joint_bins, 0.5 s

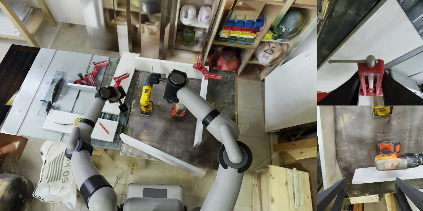R joints -106 26 -76 -77 31 58 -79, 482 -64 365, 2 8 -100, 96 -28 0, 71. L joints -52 30 -40 -64 -63 -35 -65, 606 249 96, 29 21 -93, -55 84 1, 29. Camera 43 -3 1172, 43 0 -90, 2 -100 2

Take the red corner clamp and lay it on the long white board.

128 128 128 128 128 128 128 203 138 116 131 144 107 130 144 0
